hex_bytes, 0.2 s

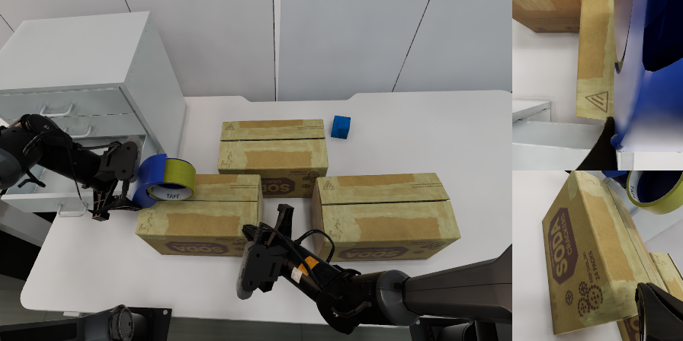R -51 518 192, -66 41 63, 28 -64 72, 0. L -287 504 276, 32 94 7, 4 6 -100, 58. Camera 705, -6 84 53, 100 8 0

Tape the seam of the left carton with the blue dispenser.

800800800800800800FFF7FA8027F9800800800D5C
